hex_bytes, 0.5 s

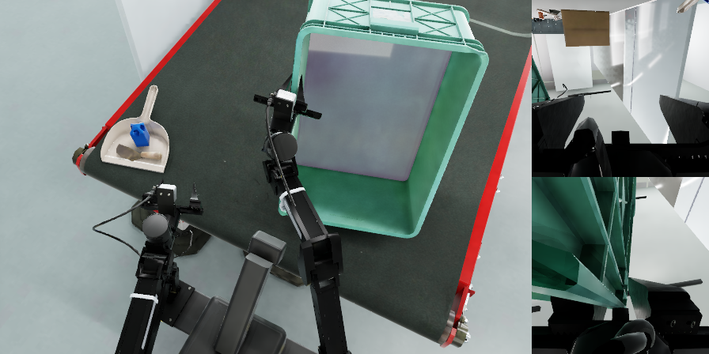R 77 828 802, 29 -52 80, -95 -5 31, 20. L -235 1100 662, 14 3 99, -99 1 14, 84. Camera 1329, 0 85 53, 100 0 0

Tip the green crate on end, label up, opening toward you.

7D17A981685A7F0805FFF80080080080080080000A
